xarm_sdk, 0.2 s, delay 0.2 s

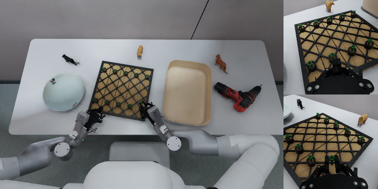R 360 -23 90, 80 53 -29, 57 -82 8, 12. L 341 190 76, 82 -48 -31, -50 -86 0, 0. Camera 138 -9 909, 32 -1 -95, 0 -100 1
right.set_servo_cartesian([359.6, -23.0, 90.5, 163.9, -72.2, 50.5])
right.set_gripper_position(141)
left.set_servo_cartesian([340.9, 189.5, 76.0, -179.5, -71.9, -30.7])
left.set_gripper_position(0)

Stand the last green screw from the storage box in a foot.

right.set_servo_cartesian([345.3, -19.5, 73.7, 179.9, -70.1, 29.9])
right.set_gripper_position(91)
left.set_servo_cartesian([341.1, 189.8, 76.1, -179.3, -71.9, -30.9])
